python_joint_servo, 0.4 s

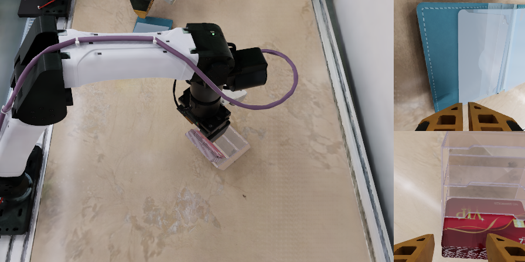R joints 14 126 111 -77 0 -28, 406 -201 94, -3 -2 -100, 66 -75 -1, 42. L joints -11 98 56 -49 25 3, 255 185 39, -10 -41 -91, -22 -88 42, 0. Camera 382 -537 753, 2 44 -90, 100 -3 1
right.servo_j([0.253, 2.203, 1.943, -1.345, -0.001, -0.485])
right.gripper.move(0.042)
left.servo_j([-0.186, 1.714, 0.969, -0.850, 0.439, 0.045])
left.gripper.move(0.000)

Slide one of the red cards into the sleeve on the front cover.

right.servo_j([0.237, 2.178, 1.885, -1.276, -0.003, -0.509])
